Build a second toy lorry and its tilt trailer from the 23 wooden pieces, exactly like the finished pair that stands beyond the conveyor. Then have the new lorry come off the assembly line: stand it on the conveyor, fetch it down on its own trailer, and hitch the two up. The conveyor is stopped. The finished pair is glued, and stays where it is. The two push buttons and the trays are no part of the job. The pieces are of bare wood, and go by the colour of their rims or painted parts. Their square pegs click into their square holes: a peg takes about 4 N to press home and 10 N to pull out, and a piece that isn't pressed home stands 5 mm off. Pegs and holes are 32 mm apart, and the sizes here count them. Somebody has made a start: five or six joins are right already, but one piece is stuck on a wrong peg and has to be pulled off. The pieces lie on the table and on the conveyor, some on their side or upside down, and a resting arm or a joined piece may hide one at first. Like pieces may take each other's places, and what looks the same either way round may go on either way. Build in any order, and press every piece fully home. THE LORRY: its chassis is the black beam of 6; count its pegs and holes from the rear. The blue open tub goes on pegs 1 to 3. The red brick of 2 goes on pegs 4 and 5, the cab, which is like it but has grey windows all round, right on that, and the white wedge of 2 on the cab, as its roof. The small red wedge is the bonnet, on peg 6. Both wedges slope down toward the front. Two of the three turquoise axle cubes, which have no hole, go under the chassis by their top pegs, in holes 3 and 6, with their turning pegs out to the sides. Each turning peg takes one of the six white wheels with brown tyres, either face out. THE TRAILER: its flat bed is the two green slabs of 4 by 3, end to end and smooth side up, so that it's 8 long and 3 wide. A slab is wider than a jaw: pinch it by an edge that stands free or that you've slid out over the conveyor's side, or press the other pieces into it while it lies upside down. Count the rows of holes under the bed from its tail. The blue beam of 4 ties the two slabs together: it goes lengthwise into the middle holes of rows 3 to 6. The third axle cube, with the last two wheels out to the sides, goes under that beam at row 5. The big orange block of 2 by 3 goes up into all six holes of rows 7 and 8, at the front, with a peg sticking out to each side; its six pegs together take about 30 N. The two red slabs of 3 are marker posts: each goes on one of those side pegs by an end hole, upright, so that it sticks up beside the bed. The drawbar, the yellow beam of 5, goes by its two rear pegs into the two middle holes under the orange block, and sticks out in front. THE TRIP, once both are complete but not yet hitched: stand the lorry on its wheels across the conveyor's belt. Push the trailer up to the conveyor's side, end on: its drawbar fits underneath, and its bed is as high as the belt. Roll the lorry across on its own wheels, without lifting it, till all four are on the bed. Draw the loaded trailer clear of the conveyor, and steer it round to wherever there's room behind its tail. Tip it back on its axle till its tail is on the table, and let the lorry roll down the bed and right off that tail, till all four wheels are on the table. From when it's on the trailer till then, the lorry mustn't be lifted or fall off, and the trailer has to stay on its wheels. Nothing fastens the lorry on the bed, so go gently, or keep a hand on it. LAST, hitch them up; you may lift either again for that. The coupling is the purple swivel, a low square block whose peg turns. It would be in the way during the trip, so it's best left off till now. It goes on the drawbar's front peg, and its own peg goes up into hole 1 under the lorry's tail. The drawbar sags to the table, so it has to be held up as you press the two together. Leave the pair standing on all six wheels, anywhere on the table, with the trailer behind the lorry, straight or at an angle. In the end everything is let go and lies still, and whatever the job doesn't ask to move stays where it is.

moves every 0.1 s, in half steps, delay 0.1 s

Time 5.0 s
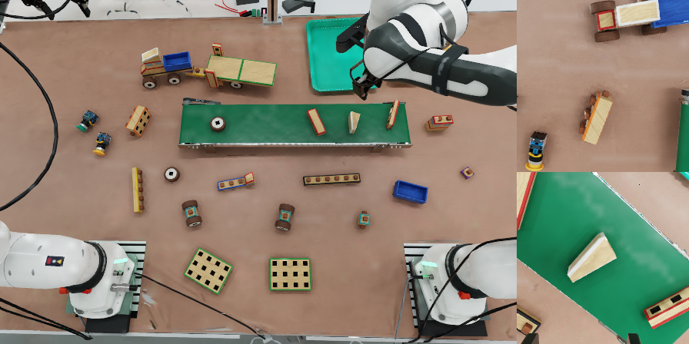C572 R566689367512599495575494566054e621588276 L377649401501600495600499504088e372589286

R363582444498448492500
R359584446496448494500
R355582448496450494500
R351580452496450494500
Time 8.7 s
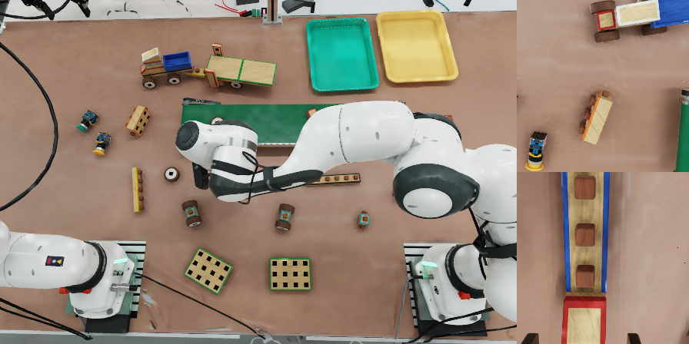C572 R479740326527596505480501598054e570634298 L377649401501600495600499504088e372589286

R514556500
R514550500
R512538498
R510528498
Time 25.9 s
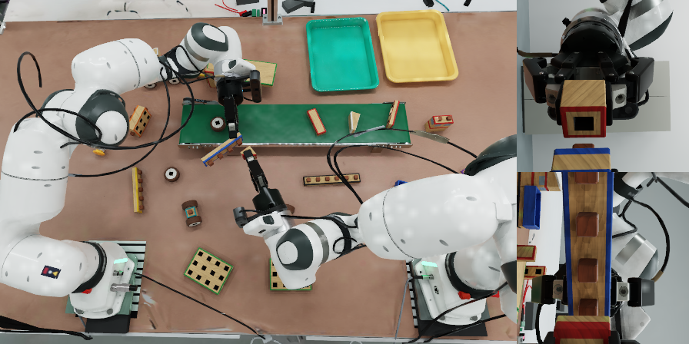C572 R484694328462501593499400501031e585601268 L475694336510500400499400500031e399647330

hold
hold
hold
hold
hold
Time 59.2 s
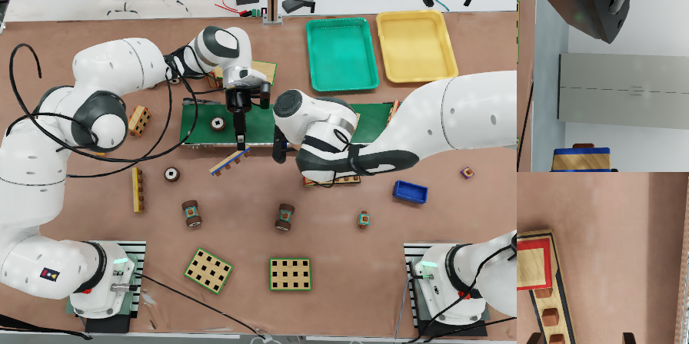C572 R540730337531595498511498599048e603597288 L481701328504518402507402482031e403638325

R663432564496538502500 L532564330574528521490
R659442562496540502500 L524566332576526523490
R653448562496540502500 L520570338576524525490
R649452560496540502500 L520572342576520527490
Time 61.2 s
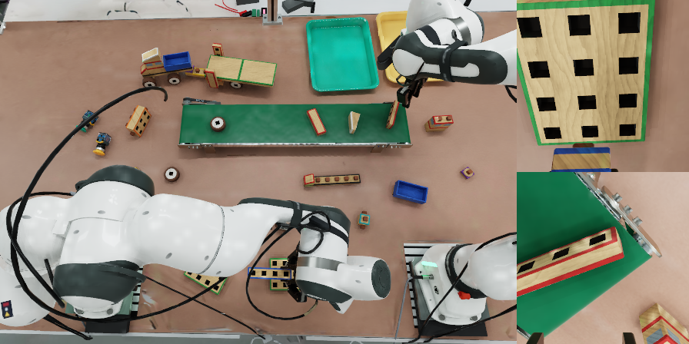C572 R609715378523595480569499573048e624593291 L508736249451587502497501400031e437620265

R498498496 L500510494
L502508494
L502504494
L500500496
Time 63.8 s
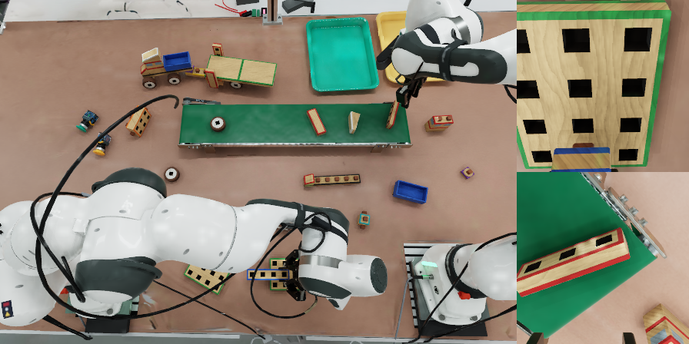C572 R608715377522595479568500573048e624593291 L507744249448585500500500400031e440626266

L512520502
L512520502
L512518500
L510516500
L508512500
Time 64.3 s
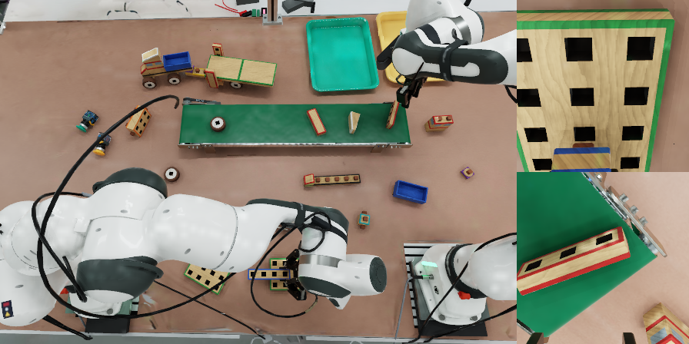C572 R609715377522595479568500573048e624593291 L508745249449586500501500400031e441626266

L506506500
L506500498
L504498498
L504496498
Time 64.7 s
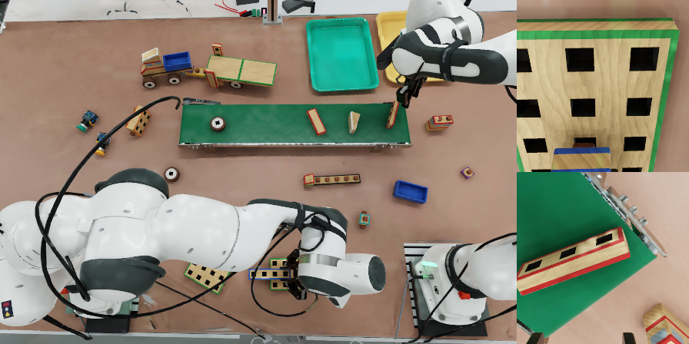C572 R608715377522595479568500573048e624593291 L508747249449586499501500400031e441627266

hold
hold
hold
hold
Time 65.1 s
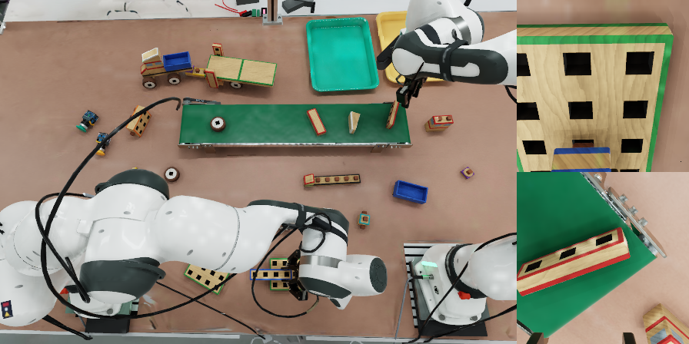C572 R608715377522595479568500573048e624593291 L509746249450587500501500400031e441627266

hold
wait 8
L500506500
L500512498
L500516498
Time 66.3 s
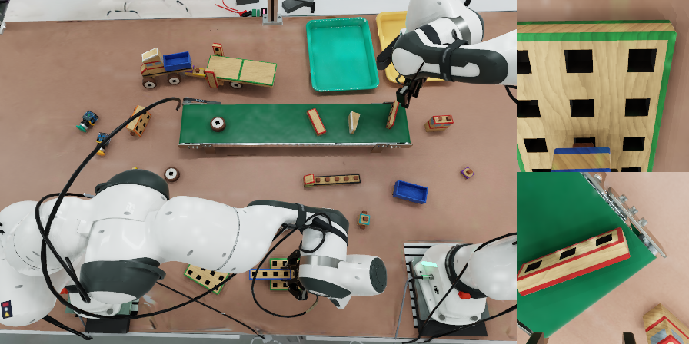C572 R608715377522595479568500573048e624593291 L508747249449586500501500400031e441627266

L500518500
L502514500
L504510500
L506508500
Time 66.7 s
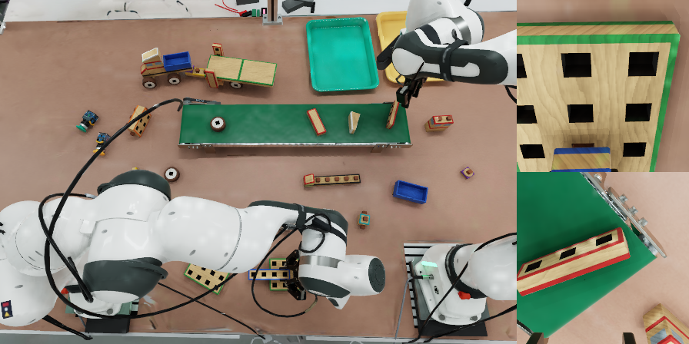C572 R608715377522595479568500573048e624593291 L508748249448586500501500400031e442628266

L506506500
L506504500
L506504500
L504504500
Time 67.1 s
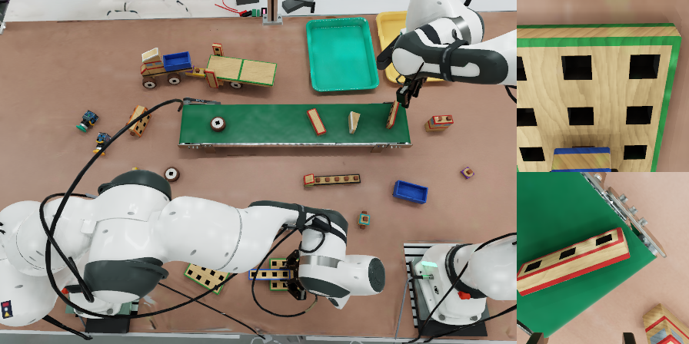C572 R609715377522595479568500573048e624593291 L508749249449586500501500400031e442628266

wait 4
L500504500
L500506500
L500510500
L500516500
L500524500
L500532498
L502536498
L502538498
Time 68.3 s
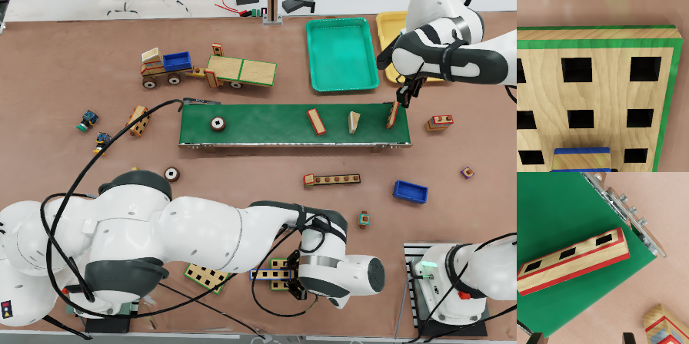C572 R609715377522595479568500573048e624593291 L508749249449586500501500400031e442629266

L500536498
L500532498
L500526498
L500522498
L500516498
L500510498
L500506498
L500502498
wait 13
R510504500500504500537 L500502500500498500522
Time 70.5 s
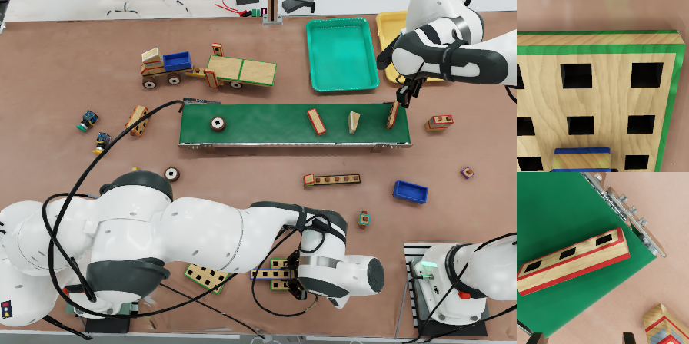C572 R609715377522595479568500573048e624593291 L509750249450586500500500400031e442629266

R520508502500510500537 L500500500500500500522
R544518503500526502536 L500500500500500500522
R566528503502540502522 L498496500500500500514
R594540505502558502509 L500488502
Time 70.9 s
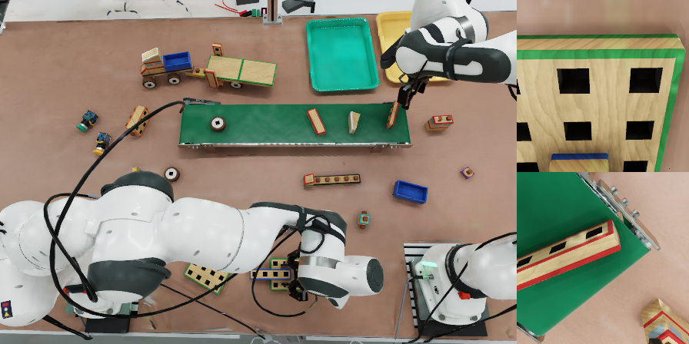C572 R612716378521595478572500569081e625593291 L508752248450586500501500400052e442630266

R614550506504570502500 L500482504
R622554506504578502500 L502482504
R624556506504580500500 L500482504
R608550505502572500500 L500480504
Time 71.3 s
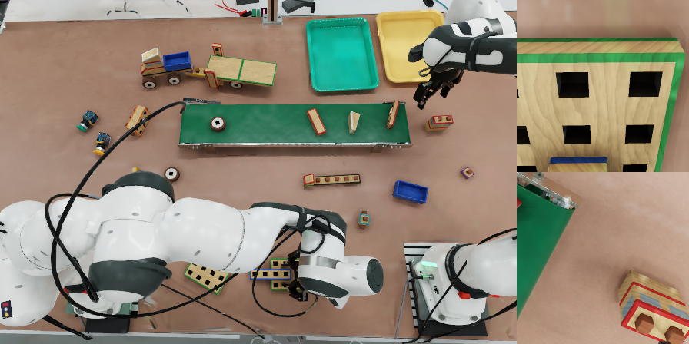C572 R630722378511596475591500541086e630594294 L509752248450587500501500400053e443630266

R592544505502564500500 L500478504
R560534507502550500500 L506466504
R538524509500538500500 L512454504
R512514508500522498500 L516444502
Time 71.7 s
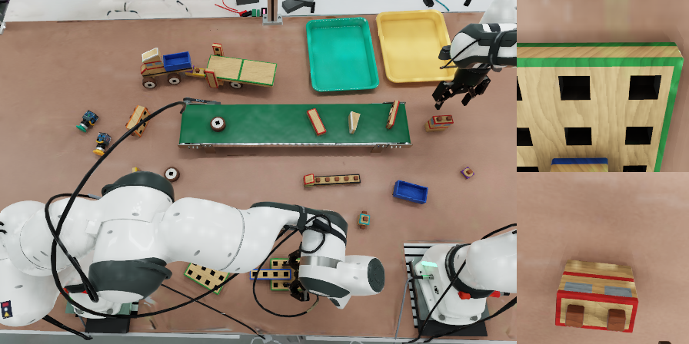C572 R646729378503597474599501512086e634596297 L510751249451587500501500400053e443630266

R498506510500514498500 L516436502
R492502510500508498500 L512442502
R490500510500506500500 L508448502
R490500510 L500460500
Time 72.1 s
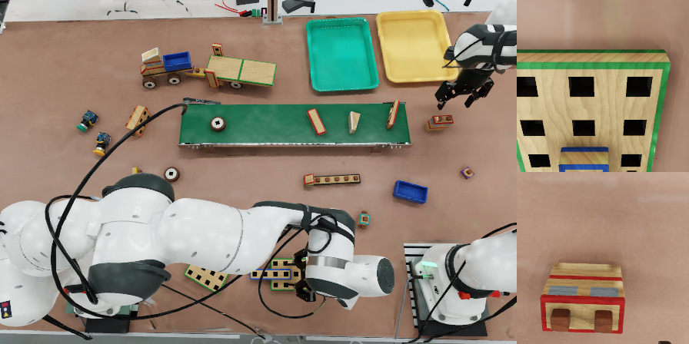C572 R648730378502597474600500507086e635596298 L514745249451587500502501400053e443630265

R492500510 L496470500
R492502508 L492476500
R494502506 L490480500
R496502504 L490480500
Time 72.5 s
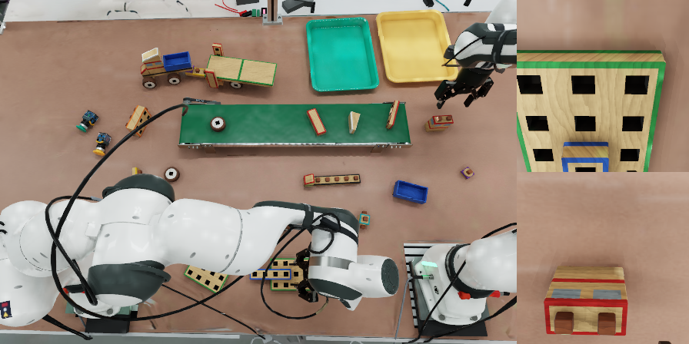C572 R647729379501597475600500505086e635597298 L515744249451587501502501400053e443630265

L490480500
L492482500
L494484500
R502498496 L496490500
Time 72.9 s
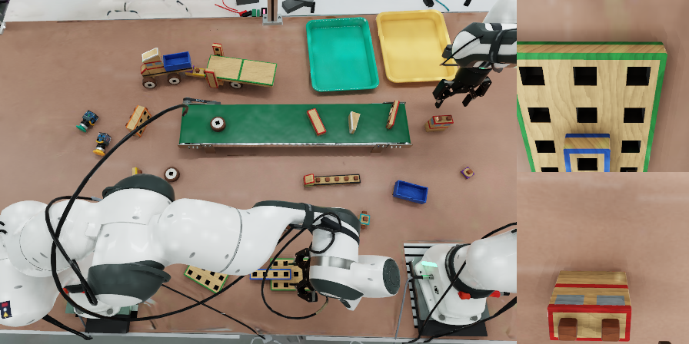C572 R647730380501597474600500505086e635597299 L514742249450587501501502400053e443630265

R502498496 L496492500
R502498496 L496494500
L496494500
L496494500
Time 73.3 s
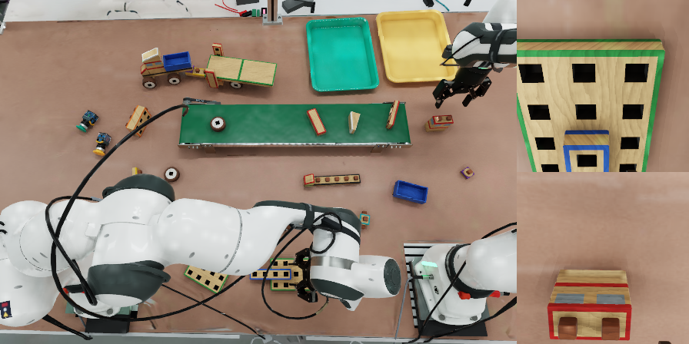C572 R647730379501597474600500505086e635597299 L514742249450586501501501400053e443630265

L496496500
L496496500
L496498500
L496500502
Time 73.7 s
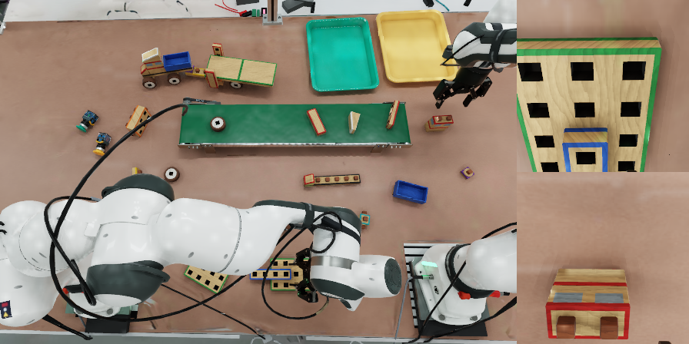C572 R647730379501597474600500504086e635597299 L514741249450587500501501400053e442630265

L496502500
L496502500
L496502500
L496502500
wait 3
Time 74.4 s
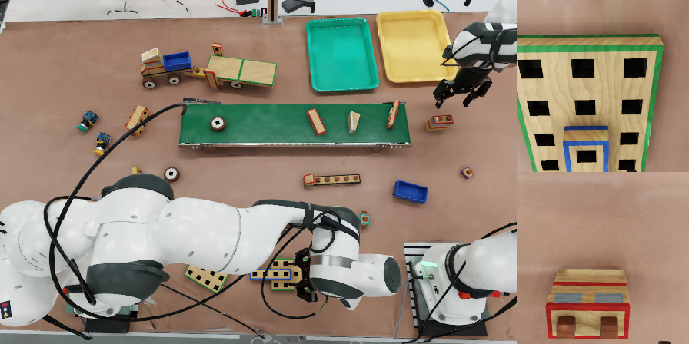C572 R647730379501597474600500504086e635597299 L513741249449586500501500400053e442629265

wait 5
R500504498
R500510496
R502522494
R502534490
R502548488
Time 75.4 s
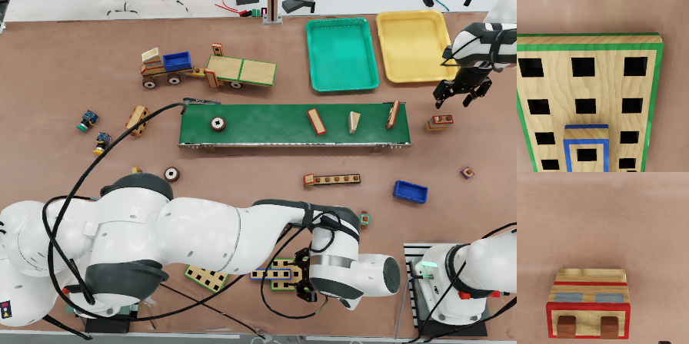C572 R647730379501596474600500504086e635597299 L513741249450586500501500400053e442629265

R502560488
R502564490
R504564490
R504560492
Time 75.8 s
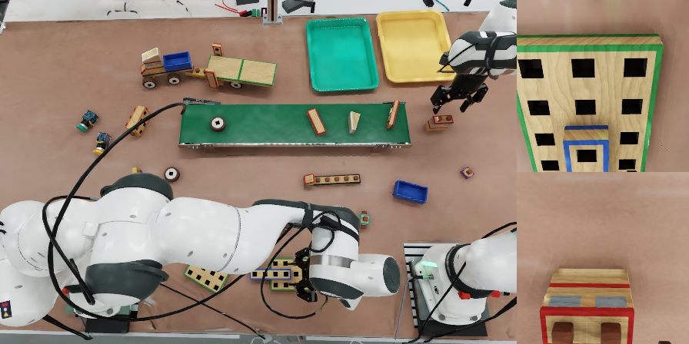C572 R647736377501596473600500504086e635598301 L513741249450586500501500400053e442629265

R504558492
R502552492
R502550492
R502542494
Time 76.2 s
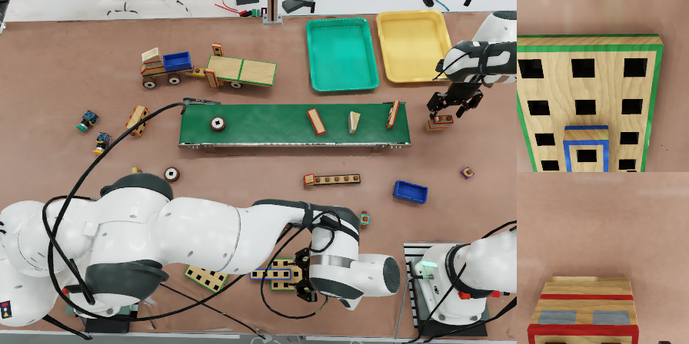C572 R647742375501596473600500504086e635600303 L513741249450586500501500400053e442629265

R502538496
R502530498
R502524500
R502520500
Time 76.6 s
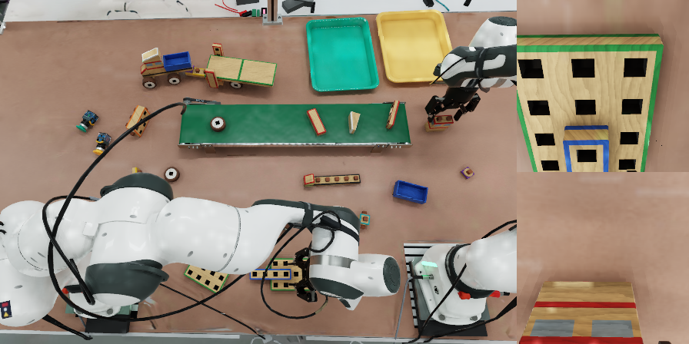C572 R647745374501596473600500504086e635601305 L513741249450586500501500400053e442629265

R502518500
R502516498
R502512498
R502506500
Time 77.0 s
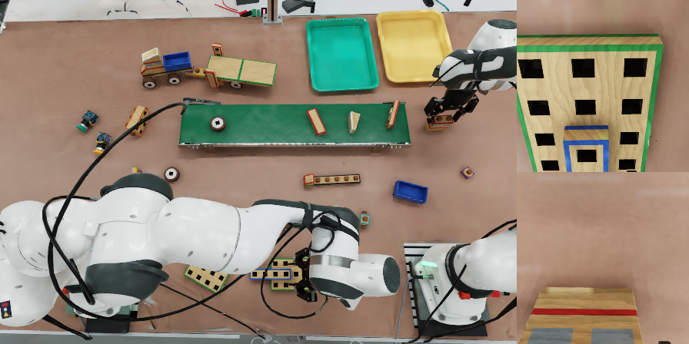C572 R647747374501596474600500505086e635601305 L513741249450586500501500400053e442629265

hold
hold
R498498502
R496498502
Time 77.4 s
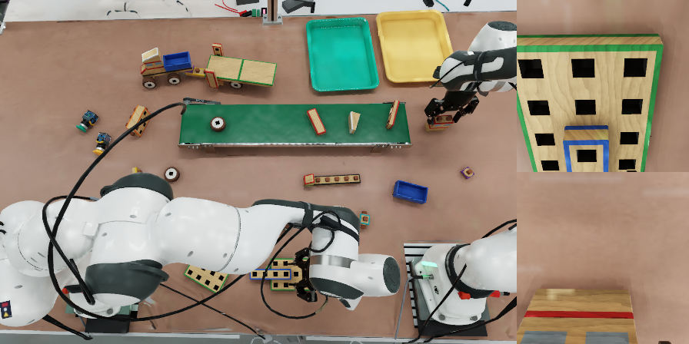C572 R648748374501597474600500505086e635602306 L513741249450586500501500400053e442629265

R496498502
R498498502
hold
hold
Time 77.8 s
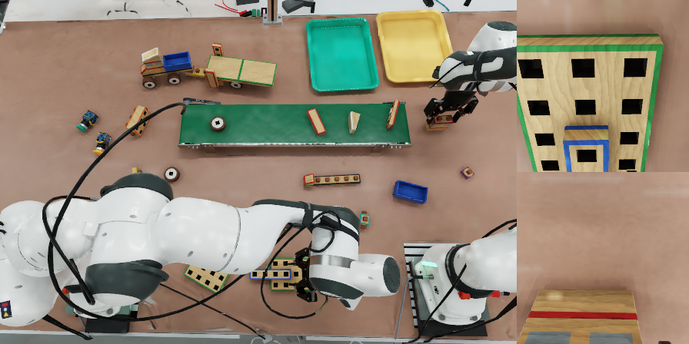C572 R648748374501597474600500505086e635602306 L513741249450586500501500400053e442629265

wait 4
R500498500500500500460
R500498500500500500460
R500498500498500500460
R500498498498500500460
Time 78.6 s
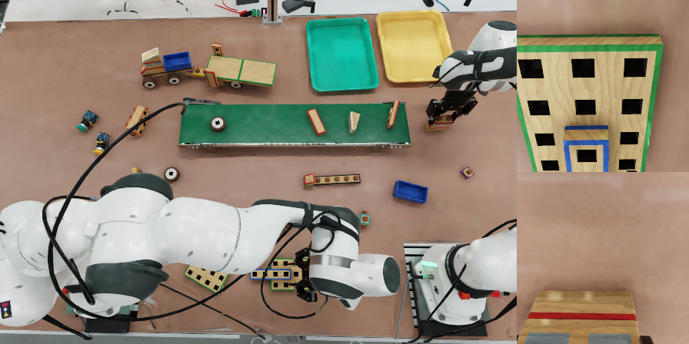C572 R648748375501597474600500505066e635602306 L513741249450586500501500400053e442629265

R500498498498500500460
R500498498498500500460
R500498498498500500460
hold
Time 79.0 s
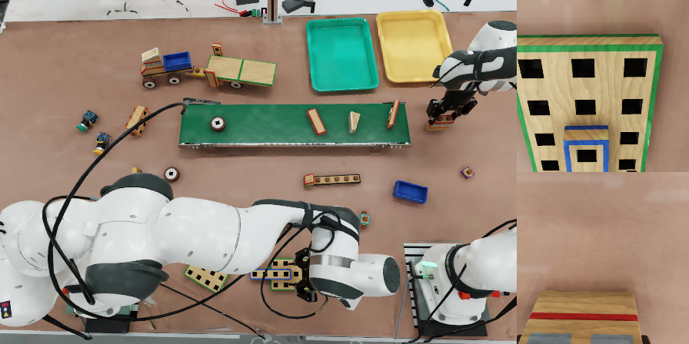C572 R648748375501597474600500505064e635602306 L513741249450586500501500400053e442629265

hold
hold
hold
hold
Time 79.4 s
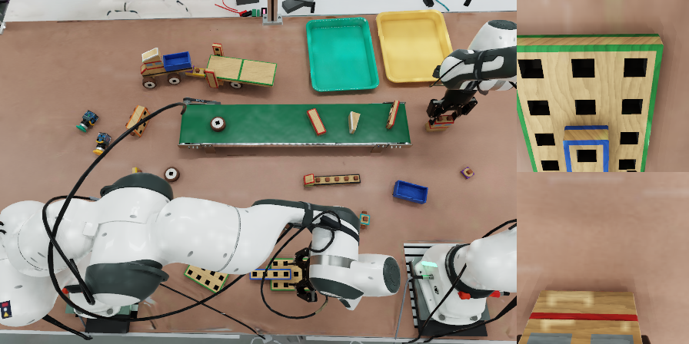C572 R647748374501596473600501505064e635602306 L513741249450586500501500400053e442629265

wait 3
R500490500
R500480500
R498454500
R498428498
R484392490
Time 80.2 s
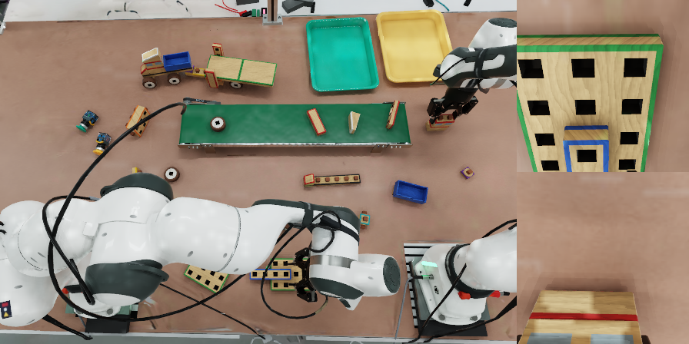C572 R647746375501596473600501505064e635601305 L514741249450586500501500400053e442629265

R470364482
R438354463
R413352449
R381376428504502494490
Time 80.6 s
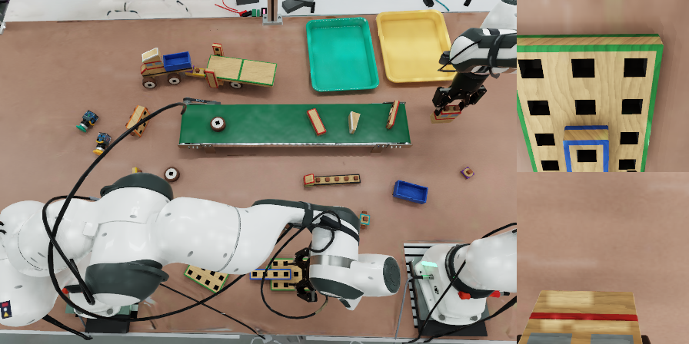C572 R643729374499596472600502505064e634595296 L514741249450586500501500400053e442629265

R361398412504502494490
R349426402504502496490
R345444398
R345462398
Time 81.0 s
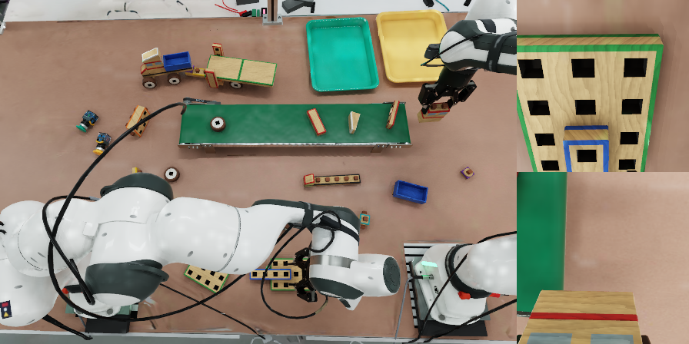C572 R621713365501596472600501506064e631589281 L514741249450586500501500400053e442629265

R347472400
R347482402
R347488404
R347498406
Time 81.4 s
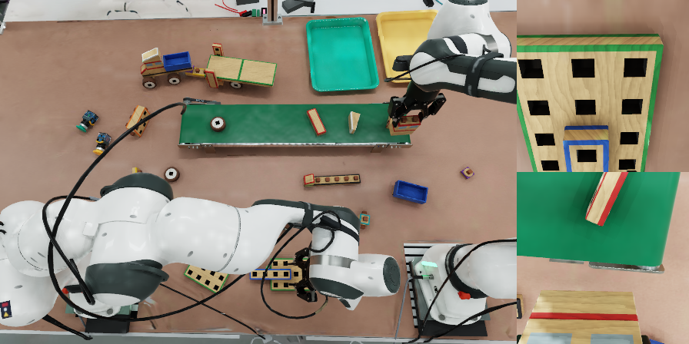C572 R596709352501596472600501506064e627586272 L514741249450586500501500400053e442629265

R347506410
R349520414506504498490
R351532418506504498490
R357556424504504500490
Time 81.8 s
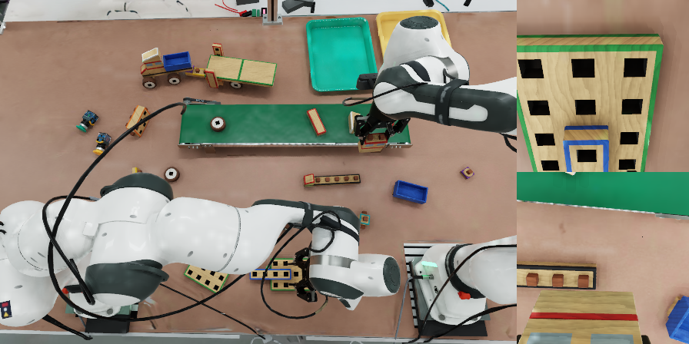C572 R571709339502596472600500507064e624586269 L514741249450586500501500400053e442629265

R361576430
R381598444
R399610457500506500490
R430598473500506500490
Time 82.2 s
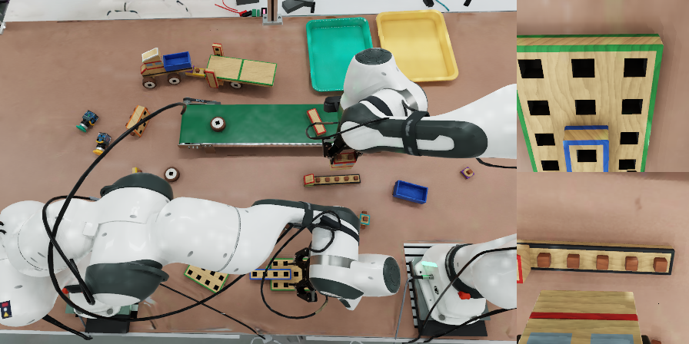C572 R549720326502597474600500507064e618588273 L514741249450586500501500400053e442629265

R454580487
R476548502
R486524510
R492508510
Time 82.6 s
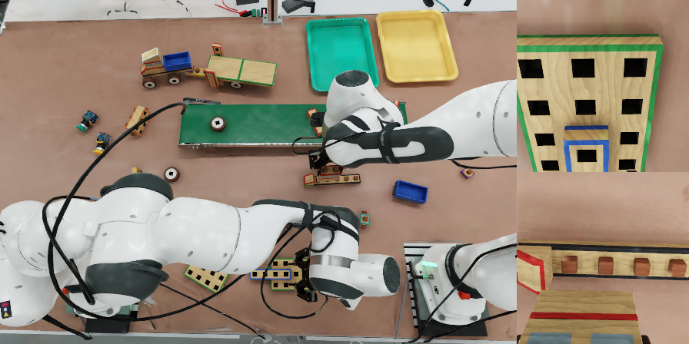C572 R544729323501596472600501506064e614590280 L514741249450586500501500400053e442629265

R494502510504504498490
R496504508
R498506506
R500506506
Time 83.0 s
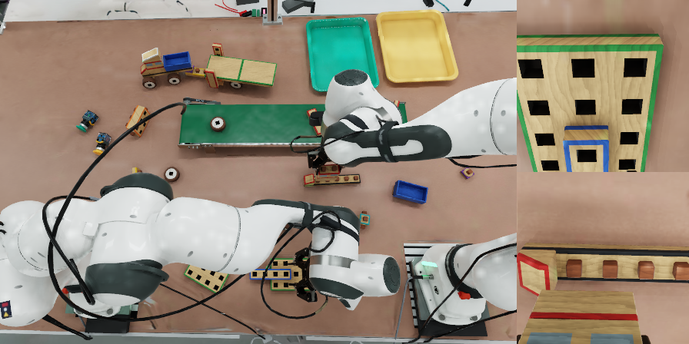C572 R544729324501596472600501505064e613591281 L514741249450586500501500400053e442629265

R500506506
R500506504
R500506502
R500504502
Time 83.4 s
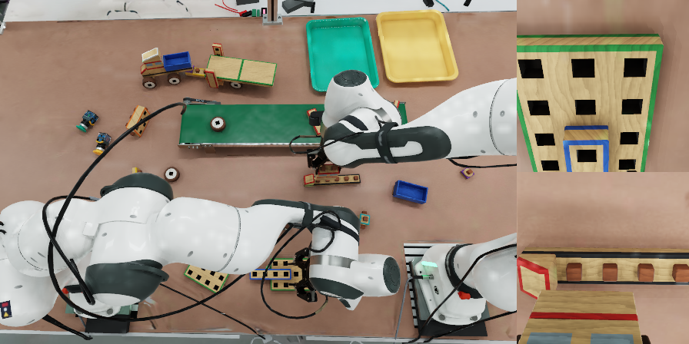C572 R543729324501596473600500504064e613591281 L513741249450586500501500400053e442629265

hold
hold
hold
hold
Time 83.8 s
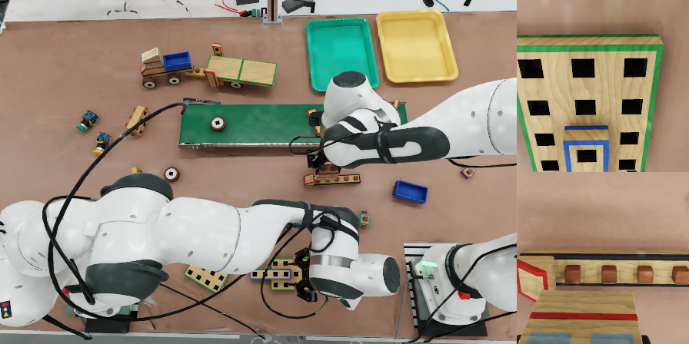C572 R544730325501596473600500504064e613591281 L513741249450586500501500400053e442629265

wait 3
R502504498
R504506500
R504514500
R506518500
R506524502500498500490
R508526502
R506524500
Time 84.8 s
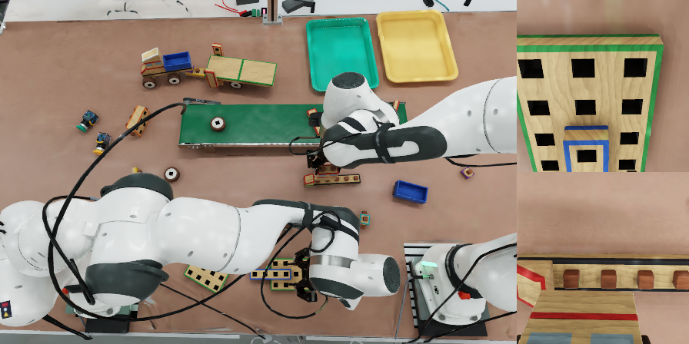C572 R544732325502596473600499504064e612592282 L513741249450586500501500400053e442629265

R504520500
R504514498
R504508498
R504504500
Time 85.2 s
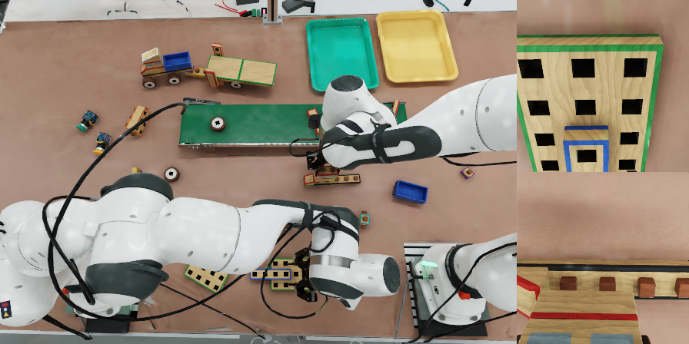C572 R544735325502596473600499504064e611593284 L513741249450586500501500400053e442629265

R504502500
R504500500
R504500498
R504500498
R504500498
R504500498
R504500498
R504500498
hold
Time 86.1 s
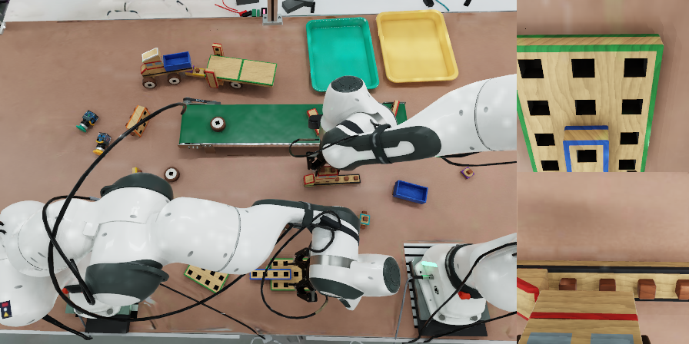C572 R544735325502596473600499504064e611593285 L513741249450586500501500400053e442629265

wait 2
R502496500
R502498500
hold
R502500500
R502502500
R502506500
R502510500
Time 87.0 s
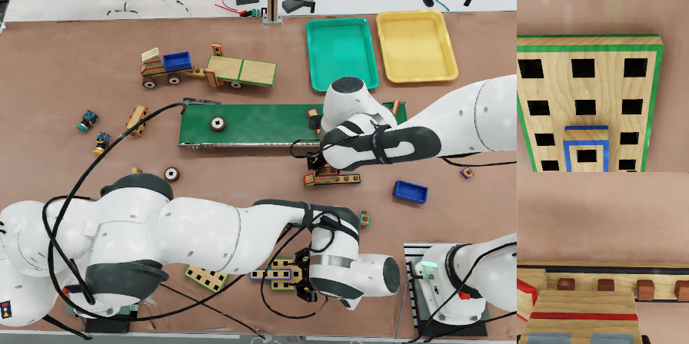C572 R544736325502596473600500505064e611593285 L513741249450586500501500400053e442629265

R500516500
R500522500
R498524500
R496528500
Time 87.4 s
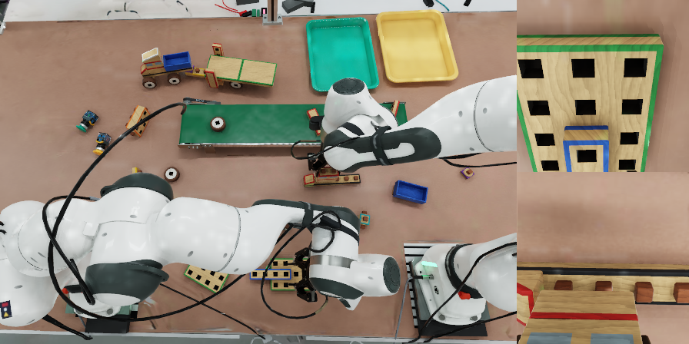C572 R545737325502597474600500505064e611593285 L513741249450586500501500400053e442629265

R494526500
R492524502
R490518502
R490516502
